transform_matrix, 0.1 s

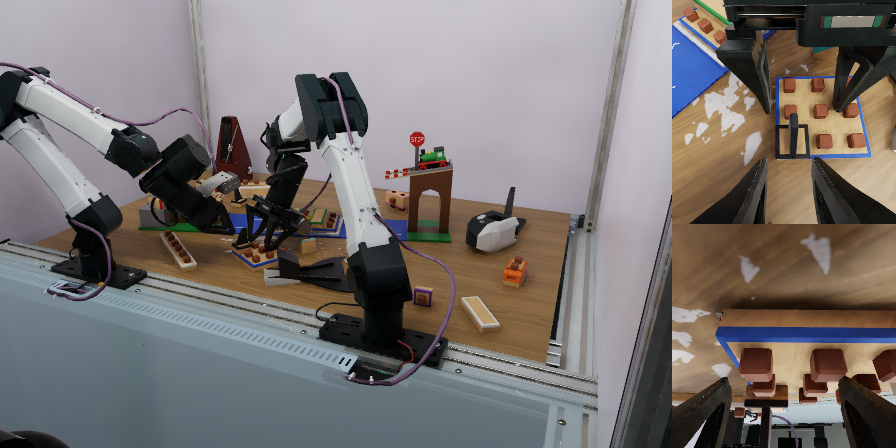R 206 46 31, -43 25 -87, -48 -88 -1, 67. L 153 96 74, 61 -36 -71, -50 -87 1, 28. Camera -722 -550 503, 85 38 -37, 41 -91 0
right matrix: 0.764 -0.483 -0.427 0.206 -0.415 -0.875 0.248 0.046 -0.494 -0.012 -0.869 0.031; gripper: 0.067
left matrix: 0.617 -0.495 0.611 0.153 -0.343 -0.869 -0.358 0.096 0.708 0.011 -0.706 0.074; gripper: 0.028

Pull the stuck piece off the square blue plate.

right matrix: 0.758 -0.487 -0.434 0.203 -0.423 -0.873 0.241 0.045 -0.496 0.001 -0.868 0.030
